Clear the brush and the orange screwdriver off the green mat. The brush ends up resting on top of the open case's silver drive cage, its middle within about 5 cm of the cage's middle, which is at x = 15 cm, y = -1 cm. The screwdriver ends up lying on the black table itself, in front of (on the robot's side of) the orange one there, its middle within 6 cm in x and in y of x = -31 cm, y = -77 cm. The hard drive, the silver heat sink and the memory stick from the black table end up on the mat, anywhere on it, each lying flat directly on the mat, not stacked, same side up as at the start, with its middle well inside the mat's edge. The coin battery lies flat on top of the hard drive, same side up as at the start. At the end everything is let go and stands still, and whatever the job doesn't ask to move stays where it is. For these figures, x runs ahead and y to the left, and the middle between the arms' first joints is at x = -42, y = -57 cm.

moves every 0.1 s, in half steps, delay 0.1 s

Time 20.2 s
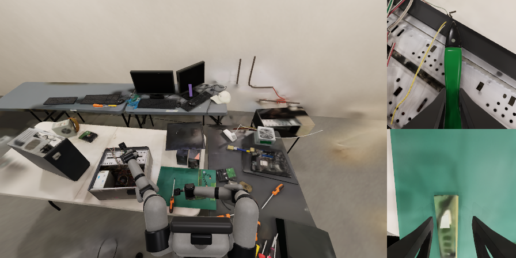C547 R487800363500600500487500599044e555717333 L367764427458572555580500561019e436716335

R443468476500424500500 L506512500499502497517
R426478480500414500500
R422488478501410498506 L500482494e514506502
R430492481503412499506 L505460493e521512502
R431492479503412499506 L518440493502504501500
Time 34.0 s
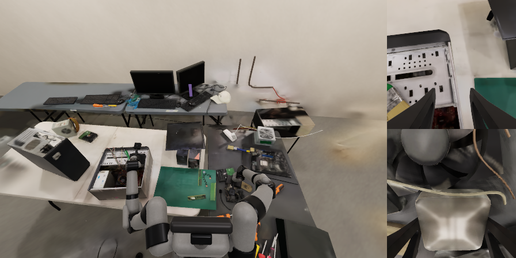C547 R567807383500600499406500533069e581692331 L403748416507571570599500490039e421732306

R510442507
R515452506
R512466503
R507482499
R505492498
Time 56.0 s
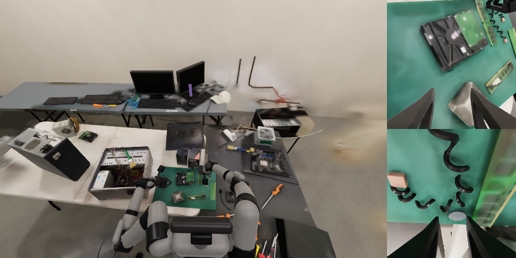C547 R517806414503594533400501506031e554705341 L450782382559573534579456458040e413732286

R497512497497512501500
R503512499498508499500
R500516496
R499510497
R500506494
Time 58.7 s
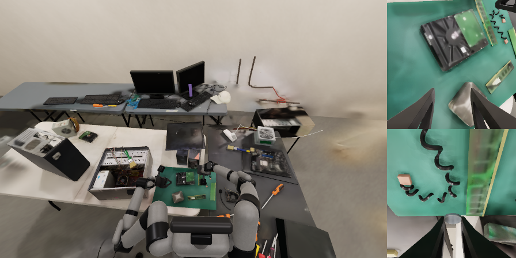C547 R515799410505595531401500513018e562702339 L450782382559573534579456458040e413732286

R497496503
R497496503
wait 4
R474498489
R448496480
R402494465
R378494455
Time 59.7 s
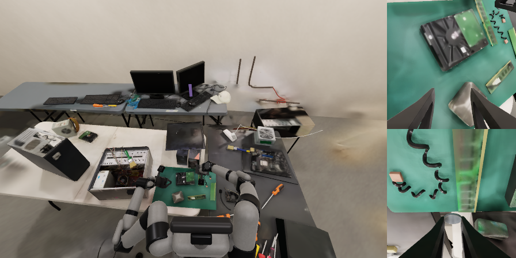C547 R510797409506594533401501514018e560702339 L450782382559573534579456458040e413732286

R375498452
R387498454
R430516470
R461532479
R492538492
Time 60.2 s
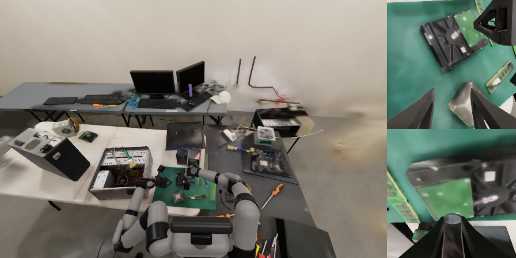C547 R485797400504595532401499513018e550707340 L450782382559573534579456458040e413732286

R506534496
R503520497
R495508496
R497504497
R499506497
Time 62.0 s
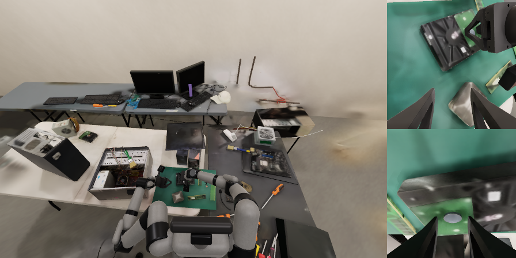C547 R485802400504595532401500513034e548709339 L450782382559573534579456458040e413732286

R500460500
R517438485
R540428473
R564436457
R577444457500504496500
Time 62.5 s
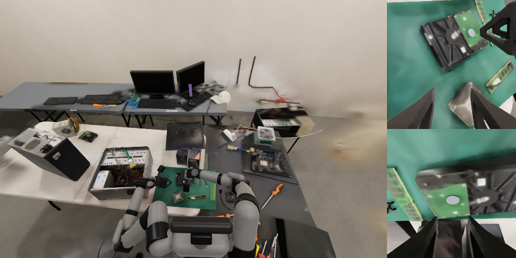C547 R486790394502595532401498512034e557704339 L450782382559573534579456458040e413732286

R568452462
R555456467
R538468477
R529478484
R519488495
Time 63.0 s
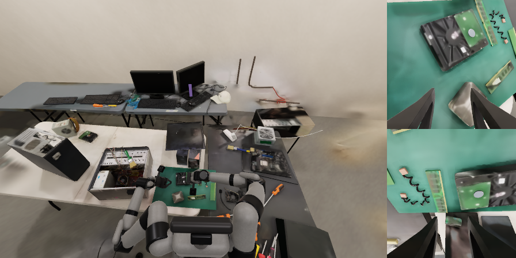C547 R498780385503595532401499512034e571695336 L450782382559573534579456458040e413732286

R512492498
R506494500
R504496500
R505496498
R505496498
R504496500
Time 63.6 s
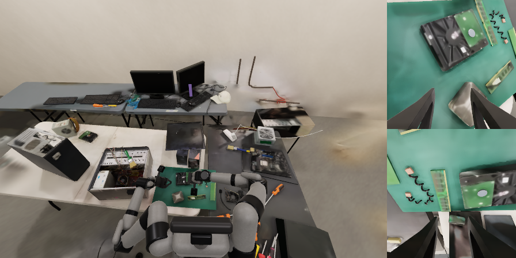C547 R499780385504595532401500513034e573694335 L450782382559573534579456458040e413732286

hold
hold
hold
hold
hold
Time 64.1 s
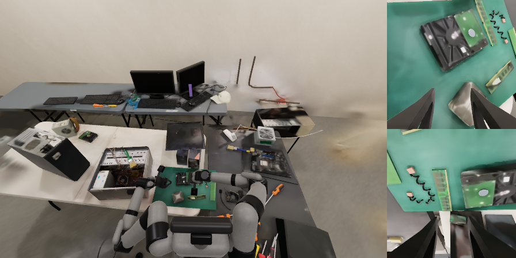C547 R500779385504595532401500513034e573694335 L450782382559573534579456458040e413732286

hold
hold
hold
hold
hold
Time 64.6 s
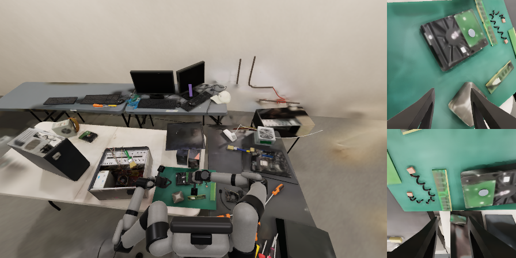C547 R500779385504595532401500513034e573694335 L450782382559573534579456458040e413732286

hold
hold
hold
hold
hold
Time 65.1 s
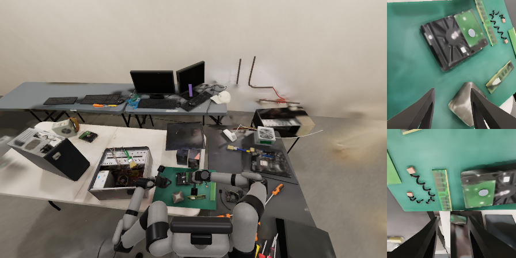C547 R500779385504595532401500513034e573694335 L450782382559573534579456458040e413732286

done
